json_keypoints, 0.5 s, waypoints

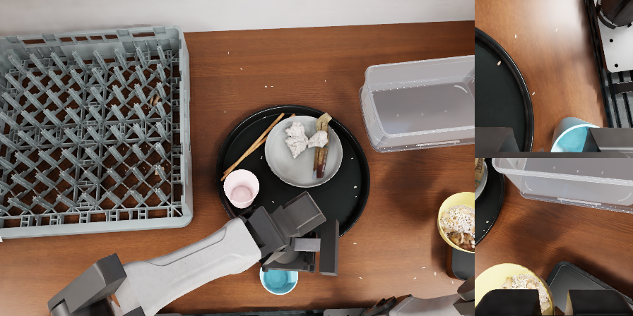R 200 -479 147, 45 23 -86, 27 -96 -11, 2. L 136 -58 76, -12 -40 -91, -99 16 6, 21. Camera 37 17 902, 36 1 -93, -3 -100 -2
{"right": {"points": [145.8, -506.1, 250.2, 197.4, -468.2, 148.1, 203.2, -489.3, 145.6]}, "left": {"points": [150.1, -9.0, 184.6, 115.5, -54.4, 77.1, 155.9, -60.7, 74.5]}}

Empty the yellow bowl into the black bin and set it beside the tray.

{"right": {"points": [133.2, -566.7, 206.9, 182.1, -541.5, 99.8, 186.5, -561.0, 99.1]}, "left": {"points": [151.3, -9.1, 176.4, 115.3, -50.8, 68.0, 153.9, -57.2, 64.8]}}
